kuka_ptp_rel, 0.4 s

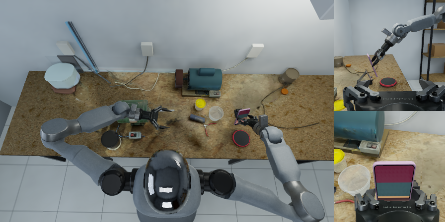R joints -157 16 103 108 75 -31 -12, 430 -501 170, 66 13 -74, 19 -98 -1, 76. L joints 144 29 -78 -109 -79 -22 43, 350 -17 301, -10 -98 -17, -99 10 0, 101. Camera -26 3 1336, 38 0 -92, 2 -100 0

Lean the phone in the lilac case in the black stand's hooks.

R: PTP_REL {A1 4.47, A2 -2.48, A3 -5.40, A4 -6.53, A5 -1.50, A6 3.74, A7 -3.51}
R: GRIP(63.6)
L: GRIP(101.8)
